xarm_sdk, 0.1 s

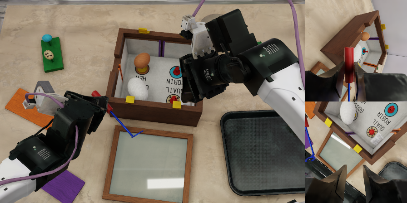R 299 -89 211, 28 48 -83, 51 -81 -30, 33. L 301 135 157, 85 -4 -53, 45 -49 75, 18. Camera 0 2 855, 40 0 -92, -1 -100 0
right.set_servo_cartesian([299.1, -88.6, 211.2, -160.5, -28.0, 22.6])
right.set_gripper_position(314)
left.set_servo_cartesian([300.8, 135.4, 156.9, 125.4, -23.7, 71.6])
left.set_gripper_position(169)

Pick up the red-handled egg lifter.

right.set_servo_cartesian([285.0, -57.5, 210.7, -155.2, -22.6, 24.3])
right.set_gripper_position(316)
left.set_servo_cartesian([316.1, 98.9, 173.0, 115.1, -18.3, 76.0])
left.set_gripper_position(0)
